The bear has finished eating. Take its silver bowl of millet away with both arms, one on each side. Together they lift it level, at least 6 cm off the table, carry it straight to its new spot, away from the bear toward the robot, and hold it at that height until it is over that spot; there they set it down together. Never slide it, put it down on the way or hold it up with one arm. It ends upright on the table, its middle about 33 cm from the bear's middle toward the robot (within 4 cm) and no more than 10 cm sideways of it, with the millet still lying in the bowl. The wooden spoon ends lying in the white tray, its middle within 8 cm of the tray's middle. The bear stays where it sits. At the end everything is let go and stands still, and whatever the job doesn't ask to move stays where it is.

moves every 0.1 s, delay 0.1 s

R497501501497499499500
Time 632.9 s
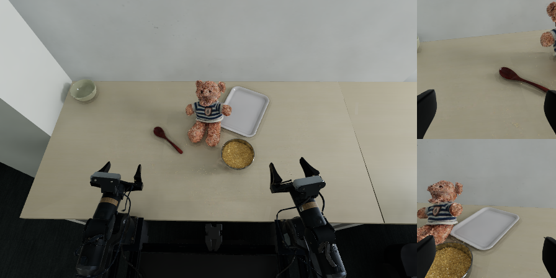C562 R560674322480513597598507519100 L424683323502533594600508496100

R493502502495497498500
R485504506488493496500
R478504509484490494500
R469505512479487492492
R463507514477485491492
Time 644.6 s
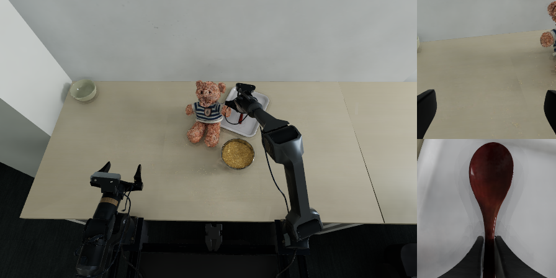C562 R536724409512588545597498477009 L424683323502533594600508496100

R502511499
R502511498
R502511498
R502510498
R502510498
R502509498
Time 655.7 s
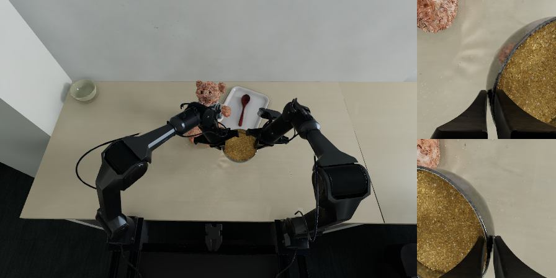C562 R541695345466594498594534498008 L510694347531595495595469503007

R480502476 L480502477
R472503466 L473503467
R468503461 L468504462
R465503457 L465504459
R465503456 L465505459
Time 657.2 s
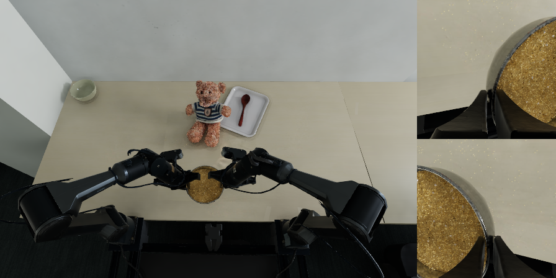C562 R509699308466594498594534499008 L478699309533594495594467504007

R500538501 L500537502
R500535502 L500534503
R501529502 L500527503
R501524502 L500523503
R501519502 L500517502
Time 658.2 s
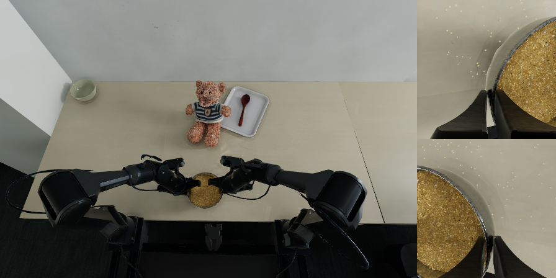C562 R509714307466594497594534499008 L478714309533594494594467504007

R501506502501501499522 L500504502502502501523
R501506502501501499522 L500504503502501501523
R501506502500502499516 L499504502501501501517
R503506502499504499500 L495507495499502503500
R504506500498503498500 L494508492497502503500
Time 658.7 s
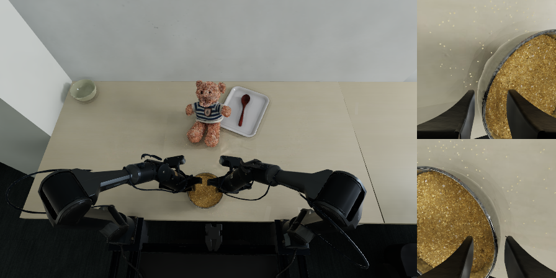C562 R508715308465594499594535502029 L479713312536593499593464504029

R504505499498503498500 L494507492497502503500
R503504498 L494506493498502503500
R503502498 L496505494498501502500
R502501499 L497503495
R502501499 L498502496
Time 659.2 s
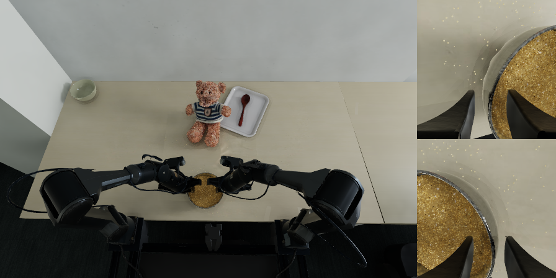C562 R508716308466594498594534497029 L478714311534594498594466503029

L499500498
hold
hold
hold
hold
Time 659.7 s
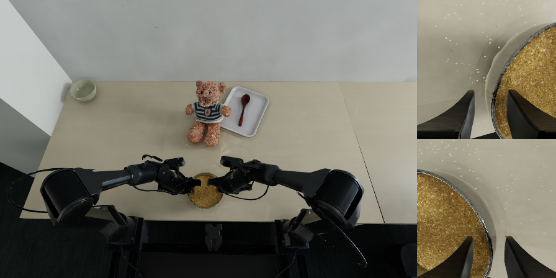C562 R509716308467594498594533498029 L478715310533594497594467503029

hold
R501497500 L499497501
R502494500 L498494501
R506484500 L495484501
R508473501 L492474502
R511463502 L489464503
R512456504 L486459504
R510462504 L488465504
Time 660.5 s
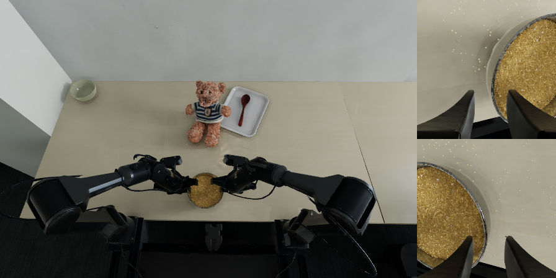C562 R512709307468595497595532498029 L475707309533594496594467502029

R508469504 L490472504
R504481504 L495483503
R500487504 L498490504
R498491504 L500494504
R497492504502500502500 L501495505
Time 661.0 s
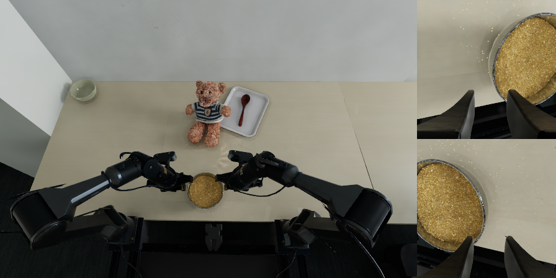C562 R515702306468595496595532498029 L472700309532595495595468502029

R497492505502500503500 L502495505
R497492505502500503500 L502495505
R498494504 L501496504
R498496502 L501498503
R499498500
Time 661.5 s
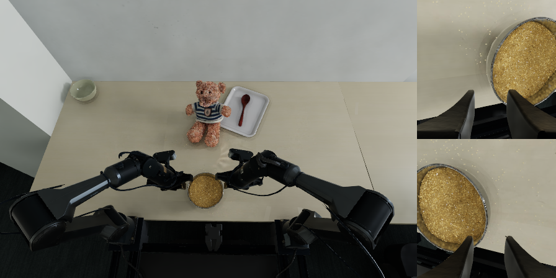C562 R515700308467594498594533499029 L472699310533594496594467502029

hold
hold
hold
hold
hold
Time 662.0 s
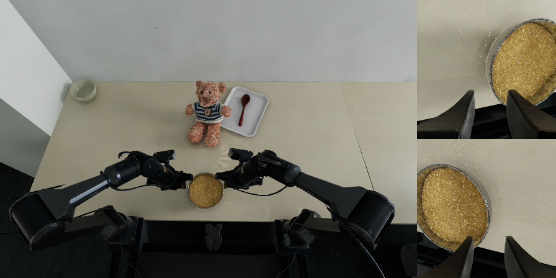C562 R515700308466594498594534499029 L472699310533594496594467502029

hold
hold
hold
hold
hold
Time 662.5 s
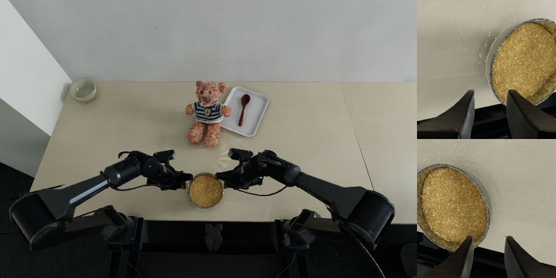C562 R515699308466594498594534499029 L472699310533594496594467502029

hold
hold
hold
hold
hold
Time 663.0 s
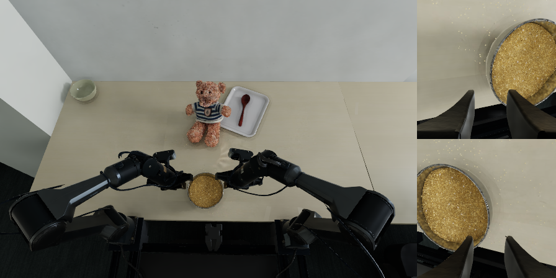C562 R515699308466594498594534499029 L472699310533594496594467502029

done
